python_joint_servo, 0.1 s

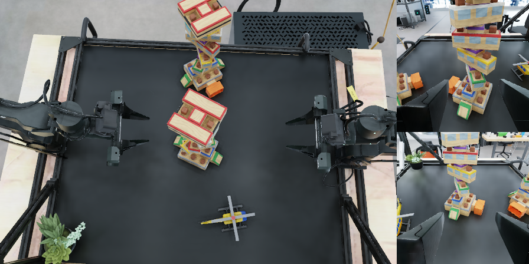R joints -1 14 22 -28 -1 0, 3 -235 199, 1 94 -33, 100 -1 -1, 57. L joints -5 49 20 12 -10 -1, 0 140 192, 7 -96 -28, -100 -7 -2, 56. Camera -223 -13 959, 28 2 -96, 5 -100 0
right.servo_j([-0.019, 0.238, 0.379, -0.482, -0.018, -0.001])
right.gripper.move(0.057)
left.servo_j([-0.086, 0.849, 0.355, 0.208, -0.171, -0.019])
left.gripper.move(0.056)

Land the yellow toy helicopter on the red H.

right.gripper.move(0.058)
left.servo_j([-0.059, 0.654, 0.364, -0.023, -0.117, -0.011])
left.gripper.move(0.057)
